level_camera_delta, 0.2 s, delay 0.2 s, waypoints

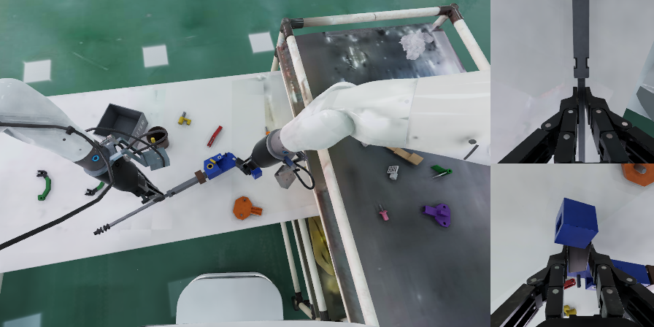R 37 732 238, -30 95 9, -63 -12 -76, 23. L -218 728 133, 27 95 -15, 50 -27 -83, 8. Camera 809, 5 95 32, 100 -5 0

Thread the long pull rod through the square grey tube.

R500500500501500500477 L500500500500500500533
